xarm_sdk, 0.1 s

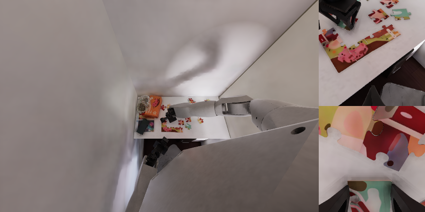R 372 -275 13, -1 0 -100, 98 -22 -1, 45. L 238 -92 136, 20 -75 -63, -97 -25 -1, 0. Base. Head -38 65. Camera 183 7 983, 35 -27 -90, -62 -79 0
right.set_servo_cartesian([371.7, -275.1, 13.2, -179.2, 0.0, 77.3])
right.set_gripper_position(427)
left.set_servo_cartesian([237.7, -92.1, 136.0, -179.4, -51.0, -76.0])
left.set_gripper_position(0)
base.move(0.0, 0.0, 0.0)
head.move(-38.3, 64.7)

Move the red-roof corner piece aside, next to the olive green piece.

right.set_gripper_position(629)
left.set_servo_cartesian([237.6, -92.0, 135.8, -179.4, -50.9, -76.0])
